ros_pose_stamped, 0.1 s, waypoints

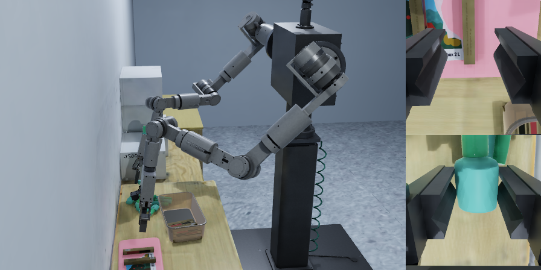R 582 -138 64, 27 28 -92, 96 0 28, 29. L 568 322 120, 15 1 -99, 6 -100 0, 34. Camera 512 1774 972, -10 -93 -34, -99 10 0
right_pose: {position: {x: 0.5821, y: -0.1384, z: 0.0644}, orientation: {x: 0.678, y: 0.708, z: 0.198, w: 0.003}}
right_gripper: {position: 0.0292}
left_pose: {position: {x: 0.5676, y: 0.3216, z: 0.1203}, orientation: {x: -0.997, y: -0.028, z: -0.075, w: 0.002}}
left_gripper: {position: 0.0337}

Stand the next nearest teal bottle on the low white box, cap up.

right_pose: {position: {x: 0.5783, y: -0.1418, z: 0.0672}, orientation: {x: 0.693, y: 0.681, z: 0.238, w: -0.014}}
right_gripper: {position: 0.0233}
left_pose: {position: {x: 0.5671, y: 0.3215, z: 0.1195}, orientation: {x: -0.996, y: -0.029, z: -0.078, w: -0.003}}
left_gripper: {position: 0.0346}
